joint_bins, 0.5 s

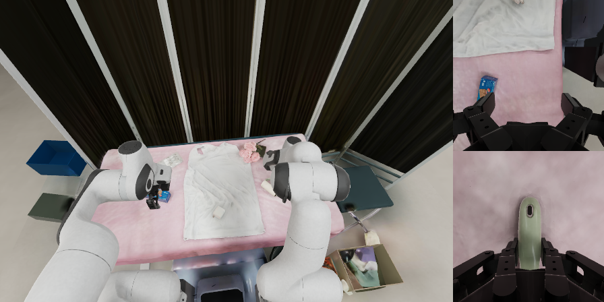R joints -6 32 -5 -118 5 149 -13, 580 -367 28, 0 0 -100, -73 -68 0, 27. L joints 0 -40 0 -153 0 112 44, 332 250 311, -2 0 -100, -100 -1 2, 85. Camera -75 -44 1124, 62 0 -79, -3 -100 -3

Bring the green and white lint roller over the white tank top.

127 128 129 128 128 128 126 155 128 128 128 128 128 128 128 255
